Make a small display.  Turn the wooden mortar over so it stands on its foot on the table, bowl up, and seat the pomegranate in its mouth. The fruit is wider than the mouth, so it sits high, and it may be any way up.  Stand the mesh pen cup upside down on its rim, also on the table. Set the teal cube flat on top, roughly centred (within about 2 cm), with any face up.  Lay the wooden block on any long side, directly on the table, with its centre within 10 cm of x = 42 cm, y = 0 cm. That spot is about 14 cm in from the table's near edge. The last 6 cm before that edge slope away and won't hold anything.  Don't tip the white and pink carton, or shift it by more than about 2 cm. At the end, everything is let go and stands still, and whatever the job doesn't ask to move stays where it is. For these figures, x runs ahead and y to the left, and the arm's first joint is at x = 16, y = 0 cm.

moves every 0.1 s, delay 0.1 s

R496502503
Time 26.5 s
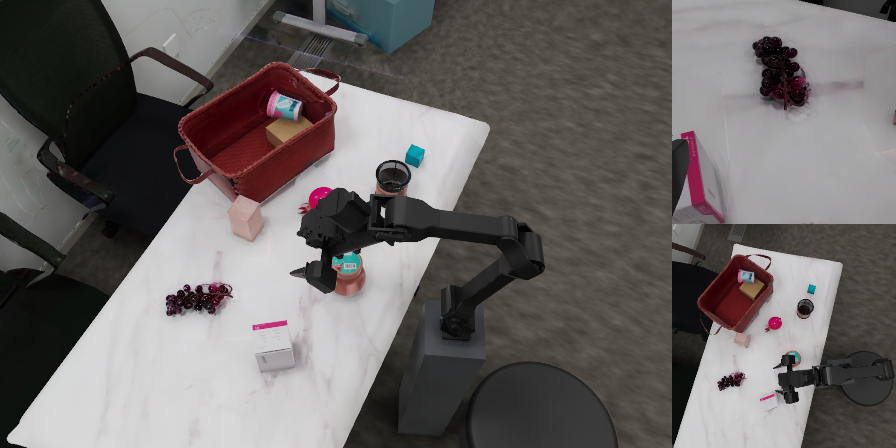C557 R470753400423563509512500599087

R484508513500503500500
R470516526500507499500
R459526540500510499500
R454535552500511499500
R455544563500513499500
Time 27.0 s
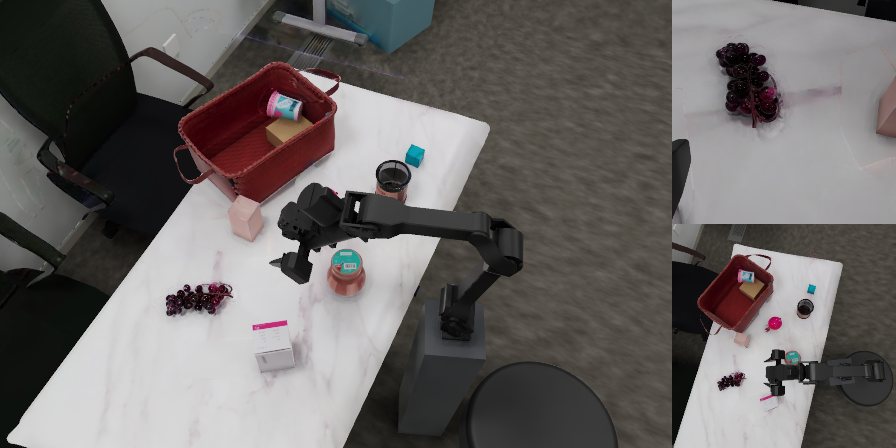C557 R460760409425564515520500598086

R460551568499513499500
R468555570499513500500
R478555567500512500500
R487551559500511500500
R494541545500508500500
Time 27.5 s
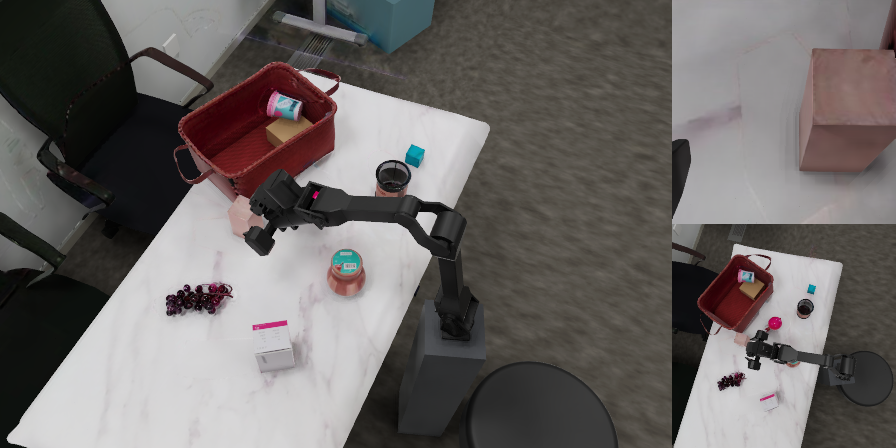C557 R443790445432566533543500590086

R498524527500505500500
R499508510
R499500502
R499498500
R499498500
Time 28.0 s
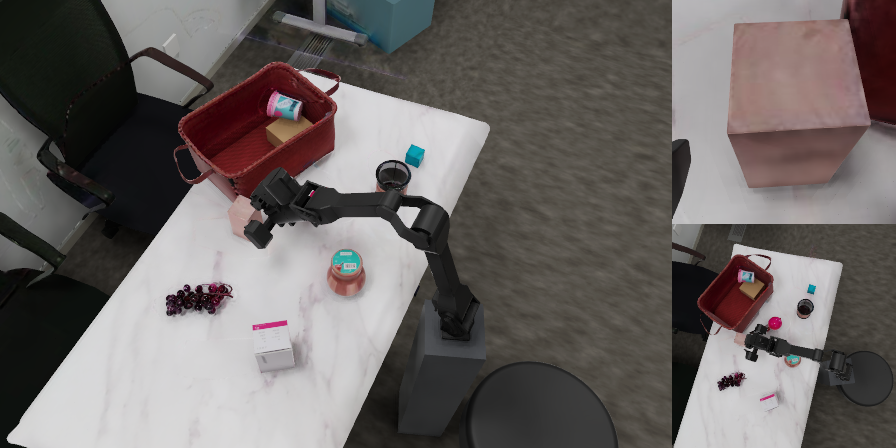C557 R442799455434566537549500587086

hold
R499498500
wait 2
R497502502500499500492
R494505504500499500492
R493505504
R494505504
R494504504
R494504503
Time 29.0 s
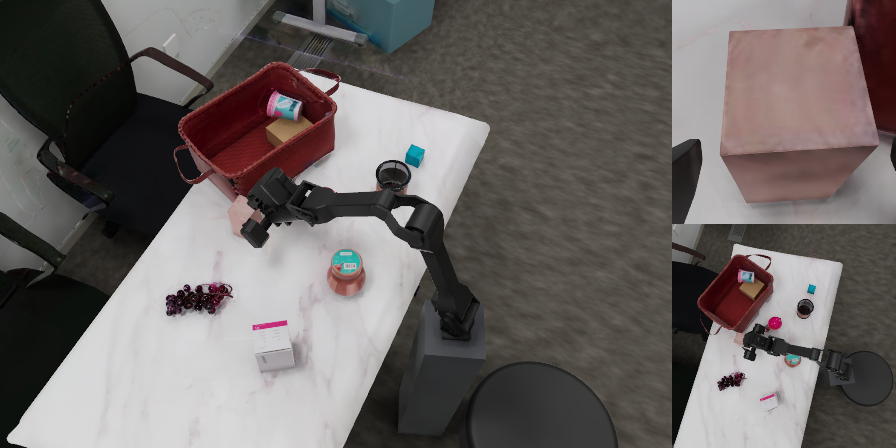C557 R439802456434566536549500587077

R495503503
R496503502
R496503501
R497503502
R497503502
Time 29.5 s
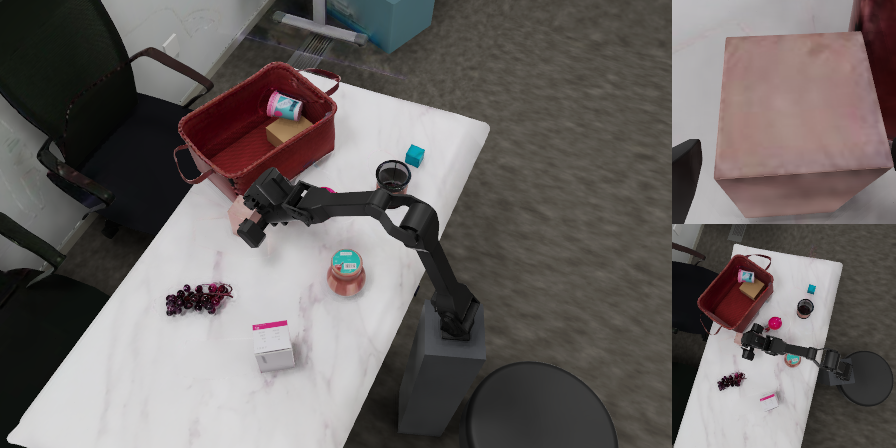C557 R437803458434566536549500587077

R497502502
R496503502
R496502502
R496503502
R496502502
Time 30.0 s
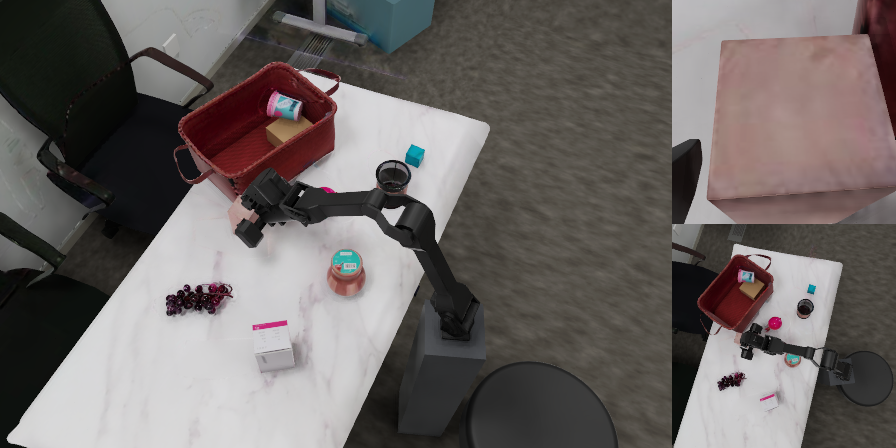C557 R436805458434566536549500587077

R496502502
R497502501
R498502501500499499460
R499501501500499499460
R499500500500500500460
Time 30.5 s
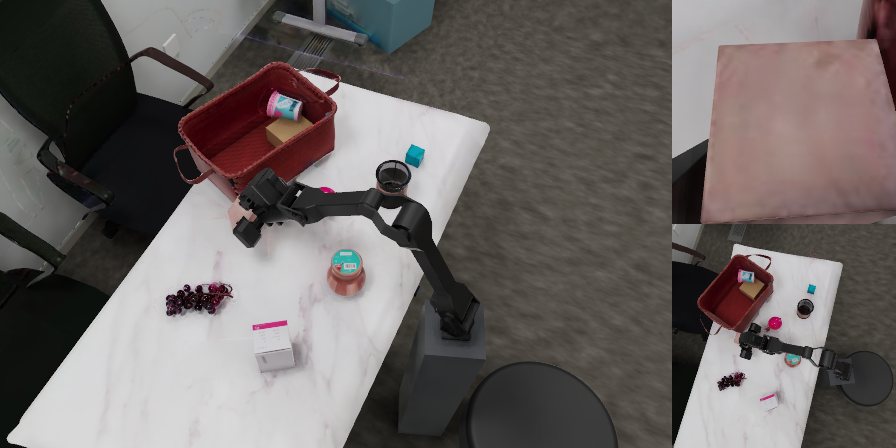C557 R434806459434566536548500588059

R500501500500500500460
R500500500500500500460
R500500501500500500460
hold
R500490500
R501481500
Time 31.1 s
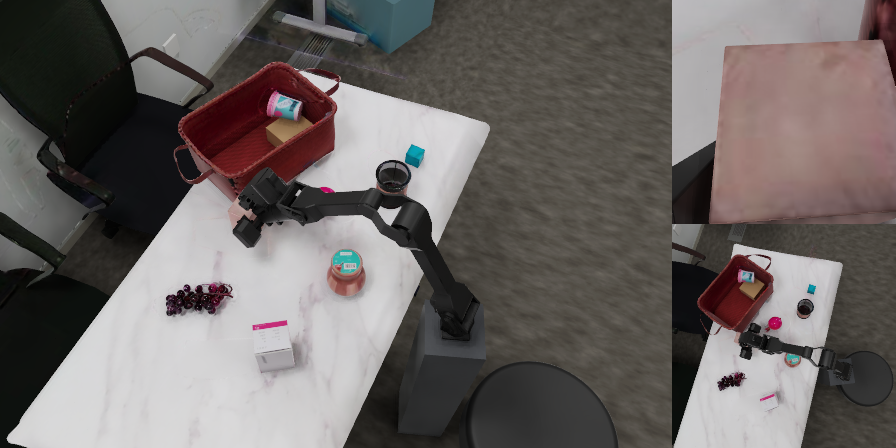C557 R434806459434567536548500588055

R505474490502496498490
R509470480505492496490
R512471472507488494490
R514473470507487493490
R514472470507487493490
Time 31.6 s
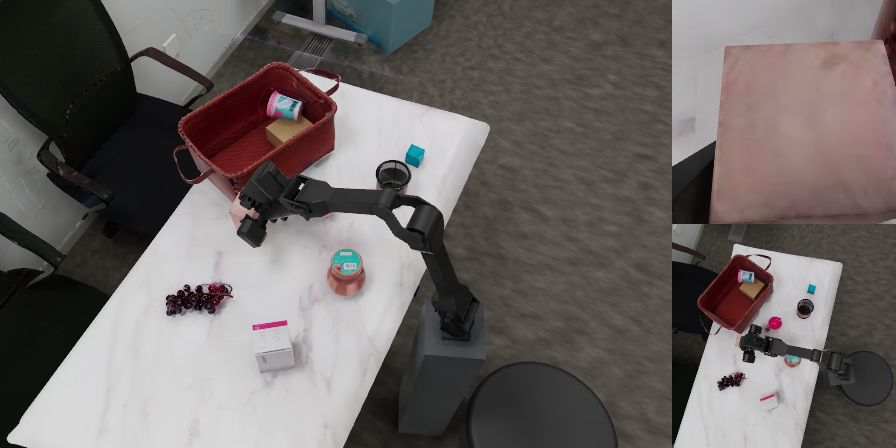C557 R437795453435569533539494592055

R514473470507488493490
R511478476506490494490
R508483482505492496490
R505491491519480491490
R501496497533467486490
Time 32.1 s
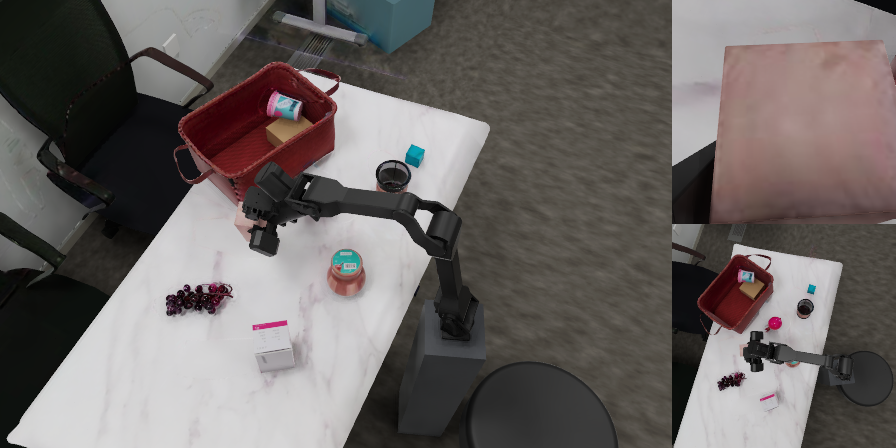C557 R443783440437573526515478596055

R500497500540459484490
R500498501540459485490
R500498500540460485490
R499498499539460484490
R499497500540460484490
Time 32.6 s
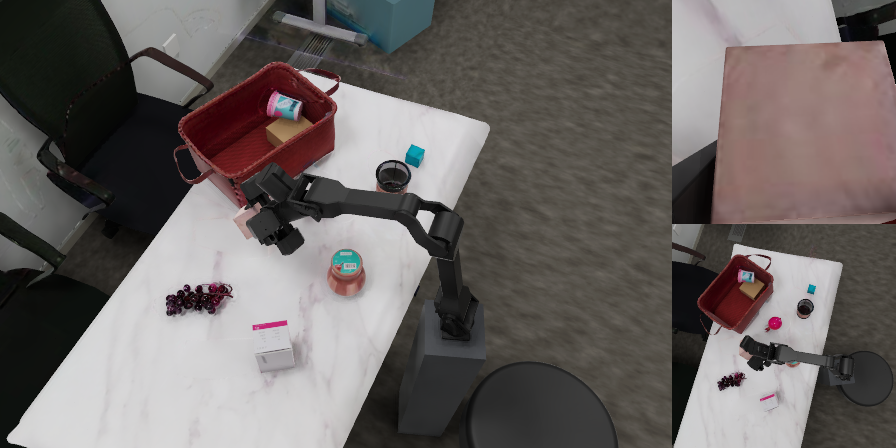C557 R443783440437573526445434550055

R499497500540460484490
R500499500524476491490
R500497500508492498490
hold
R500498500
